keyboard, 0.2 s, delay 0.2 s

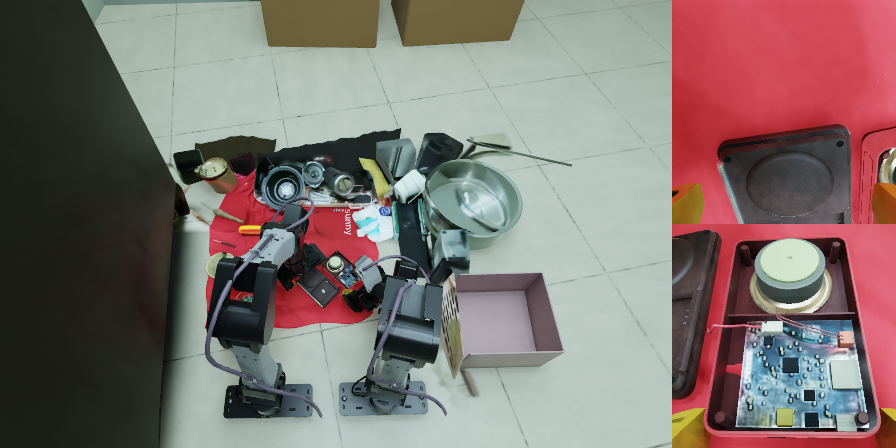R 41 980 441, -57 59 58, 72 2 69, 69. L -98 954 462, 14 98 12, 78 -18 59, 73. Camera 997, -1 84 54, 100 2 0

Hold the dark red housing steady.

R> d1 r1 w2 x9 L> d4 s1 i3 e7 j1 x13
